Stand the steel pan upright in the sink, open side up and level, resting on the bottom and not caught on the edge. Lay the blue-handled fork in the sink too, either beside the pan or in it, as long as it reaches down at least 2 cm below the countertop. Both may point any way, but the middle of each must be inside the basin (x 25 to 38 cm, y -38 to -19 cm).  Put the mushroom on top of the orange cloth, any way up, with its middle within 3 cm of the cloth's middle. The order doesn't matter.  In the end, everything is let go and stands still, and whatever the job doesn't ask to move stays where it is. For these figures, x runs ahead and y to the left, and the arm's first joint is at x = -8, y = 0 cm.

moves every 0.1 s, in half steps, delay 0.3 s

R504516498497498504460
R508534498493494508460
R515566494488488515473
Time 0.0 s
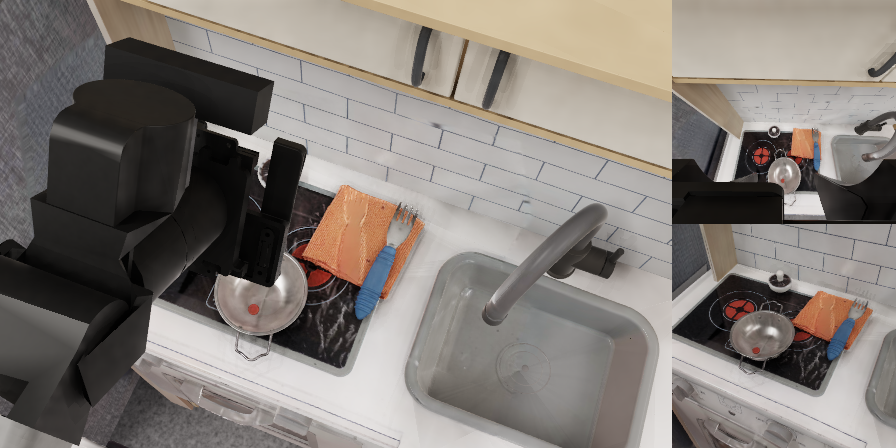C566 R480629314528564571594498465075

R522600491481482524495
R524642485469474532510
R518662484463466537500
R515662485464460539500
R511654483464458539500
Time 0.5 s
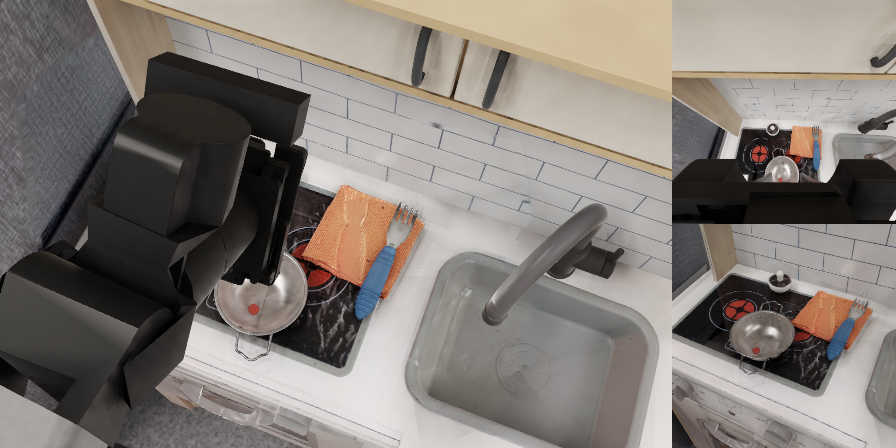C566 R484636313522568570595503468035

R508636485466456538500
R507614487468458535500
R507582496474460527500
R505564497475462525500
R500550496474468520500
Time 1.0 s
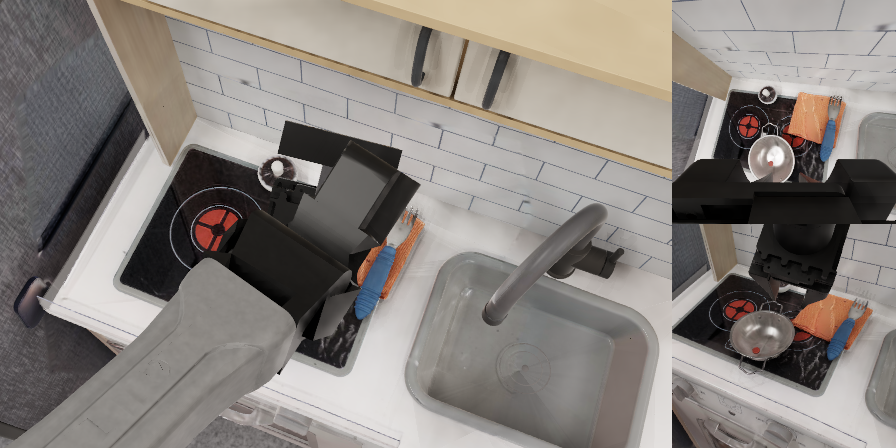C566 R491665311492585552597519484034

R497544490476472519500
R490532481482482516500
R483520477485488515500
R483512477490494512500
R487510484491498509500
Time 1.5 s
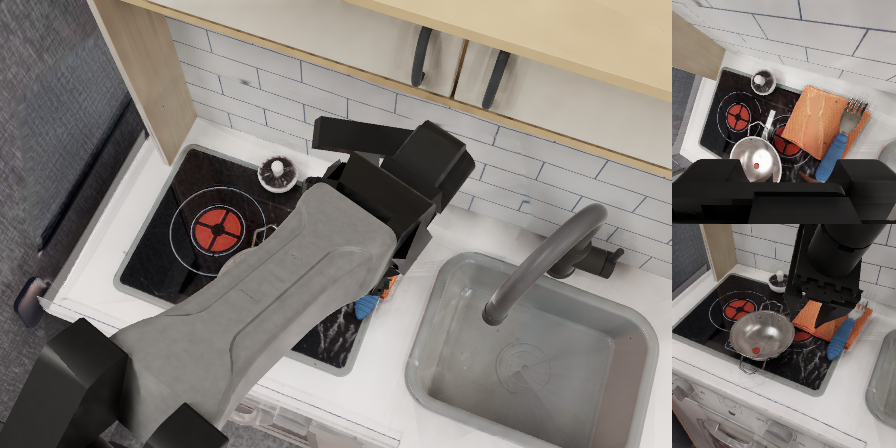C566 R495676314475589537596527500034

R489512488493498508500
R490512489493500508500
R491512491495500507500
R495508494497500506500
R498504496
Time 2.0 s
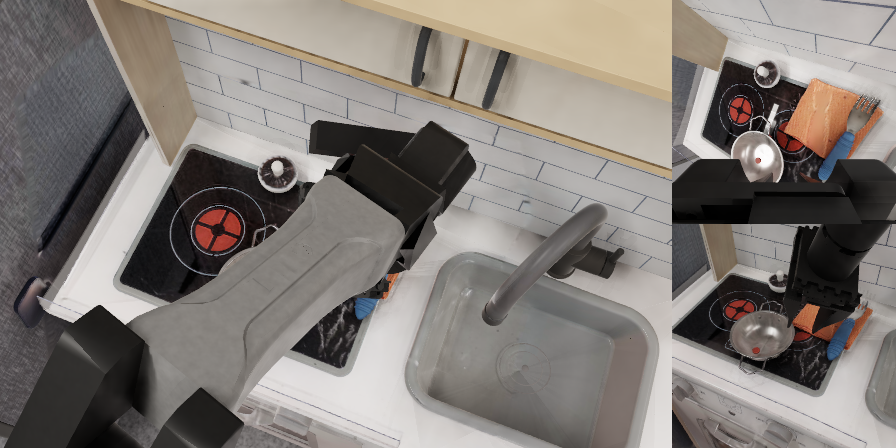C566 R494677312471590533596529502034

hold
hold
hold
hold
hold
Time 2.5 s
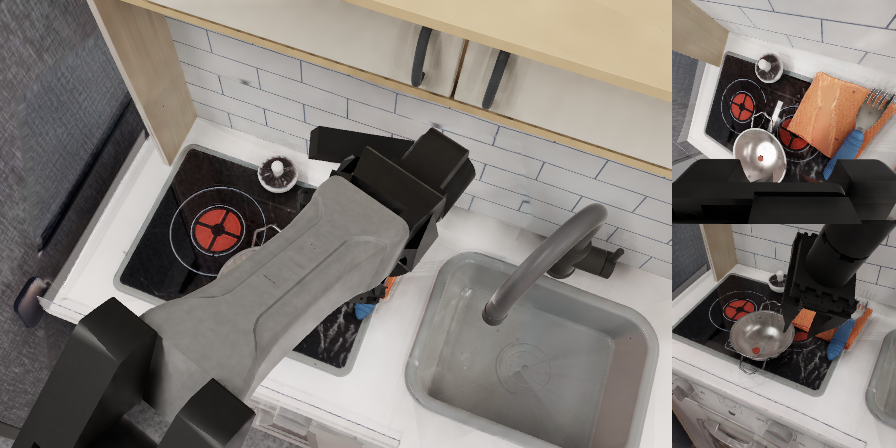C566 R493678311468590531594533502034

hold
R496510509502498499500
R490522519504496498500
R486532521
R482540518
R478540509500496500500
R477536503
R483526502
R486516503
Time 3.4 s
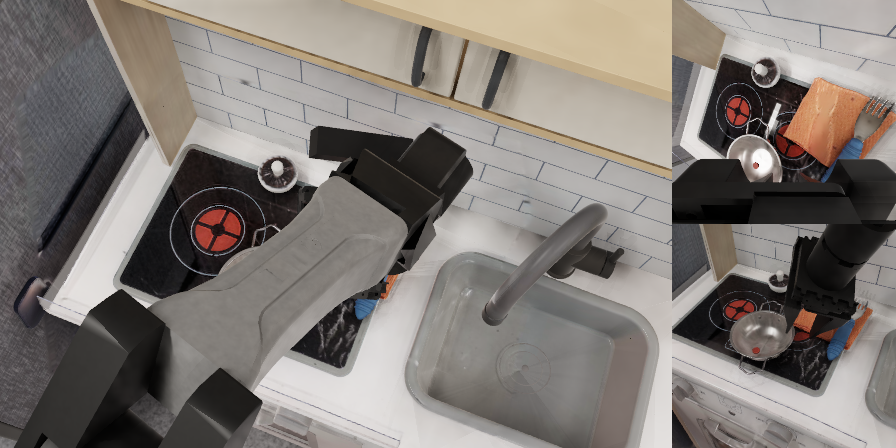C566 R493681314469589532595531504034

R488512502
R487512500
R486512498
R483512498
R485510497
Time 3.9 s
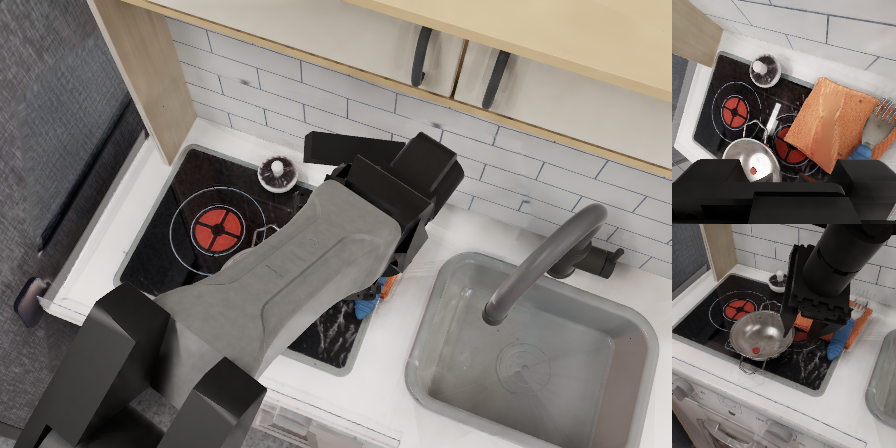C566 R492684314469589533595531505034

R490506498
hold
hold
hold
hold
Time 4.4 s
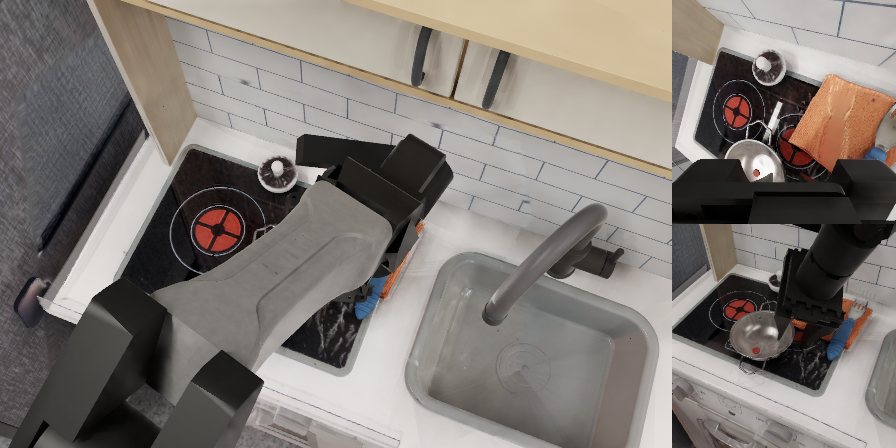C566 R490685314468589531595532504034

hold
R499500498500500500466
R497500499500500500466
R501484497500500500479
R504466495
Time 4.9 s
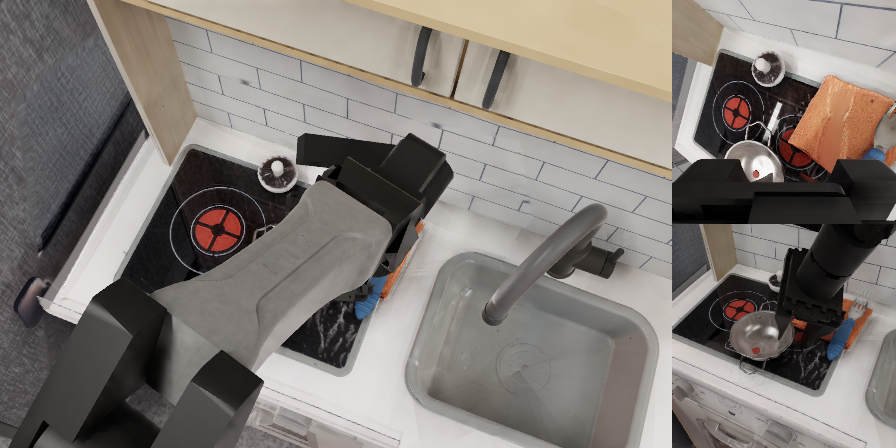C566 R490685314468589532595532504027

R519448476
R534430457
R546424451502498495496
R553424450505498493496
R536436470507496492496
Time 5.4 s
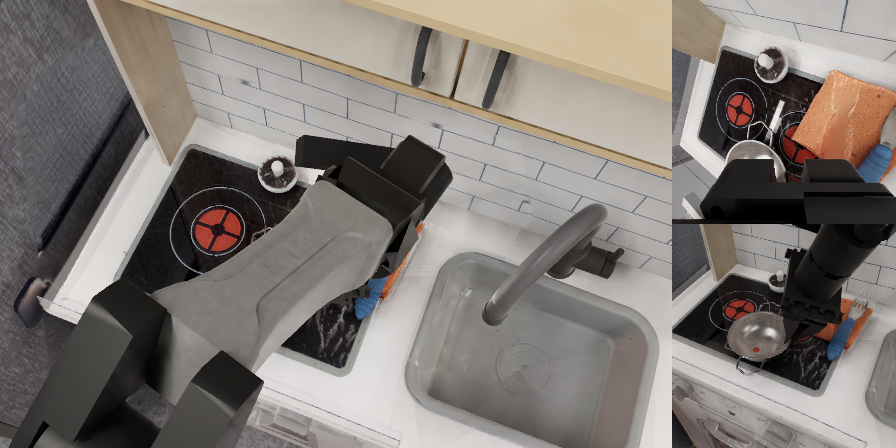C566 R489685312466589530594534503004

R518452484505494493496
R506462495503494494496
R507466501505496493496
R509466504507496492496
R512466505507496492496
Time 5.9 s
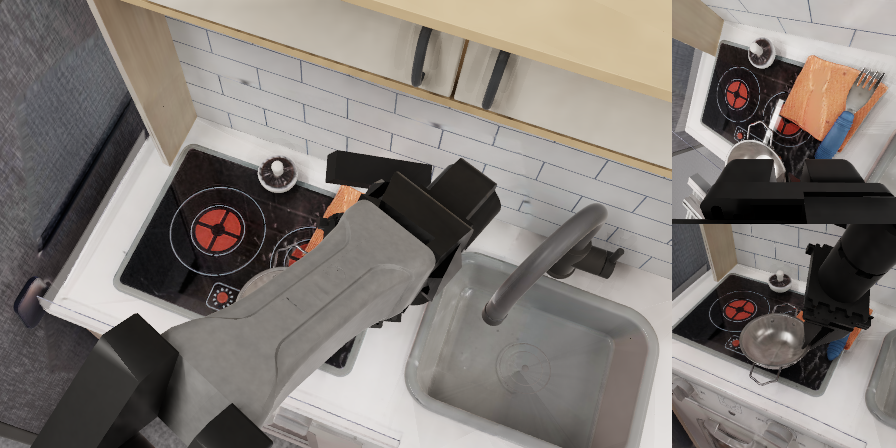C566 R496679305467589530594534502004

R511468503507498492496
R509478504504498495496
R504490500
R501502497
R499508494
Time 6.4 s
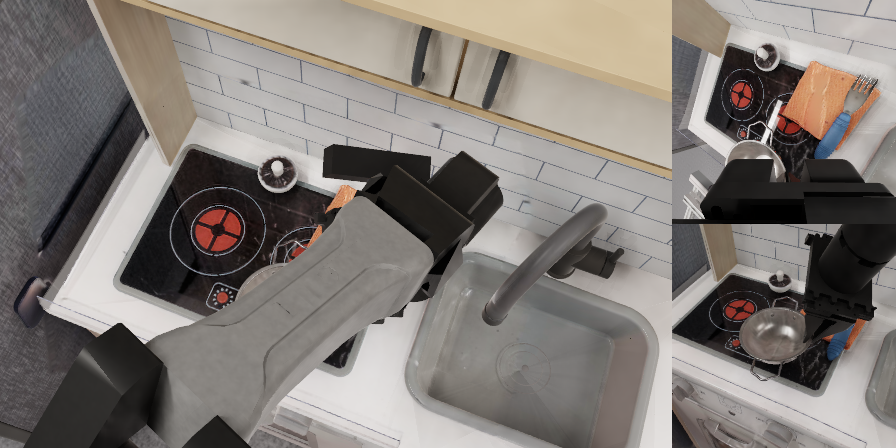C566 R496675306468589532595532505004

R500510496
R500510496
R500510496
R498510496
R498508496
R498508496
R498508496
R502506483498514501496
R507504469498526501496
R515500442500548500496
R528482433504566495496
R542472421508588489496
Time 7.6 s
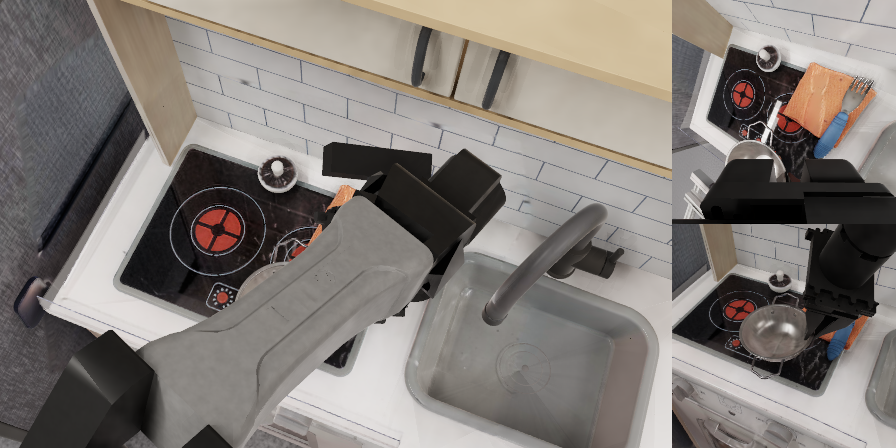C566 R496674305468589532595532505004

R556474417509602486496
R564488415509610486496
R574500418507614487496
R588508445507612487496
R601510465507608487496
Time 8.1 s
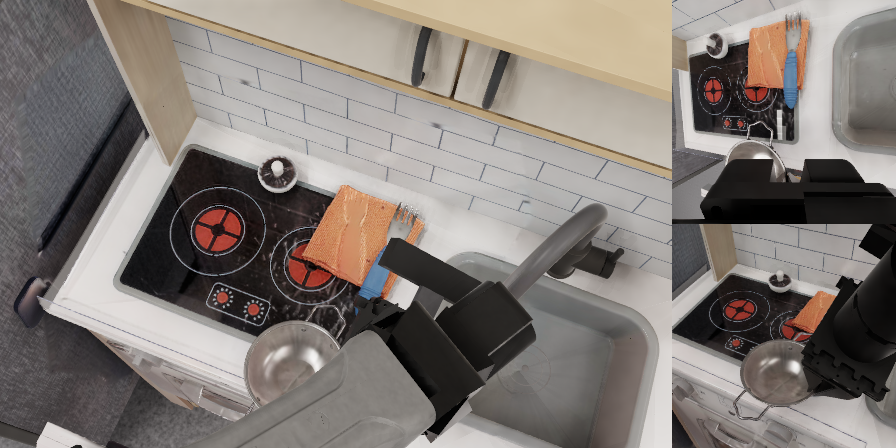C566 R499676284483590539584534458004

R622510508508600485496
R635510538508592485496
R638514565507576487496
R641512580508562489496
R640508591507540487496
